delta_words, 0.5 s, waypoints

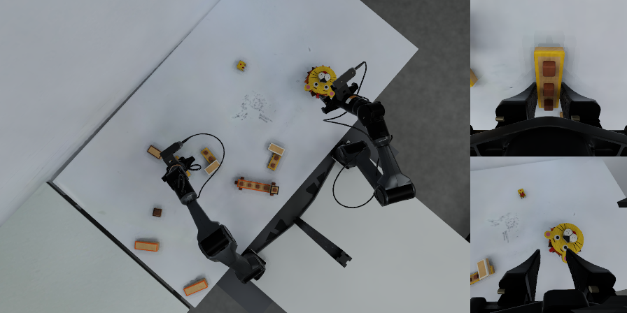R 329 1170 278, -36 82 45, 78 0 63, 47. L -232 1323 21, -15 97 21, -81 0 -58, 31. Camera 1340, 0 100 4, 100 0 0

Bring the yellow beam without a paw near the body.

R right 0 open 1 L right 28 up 51 away 13 ccw 1 tipright 1 close 31
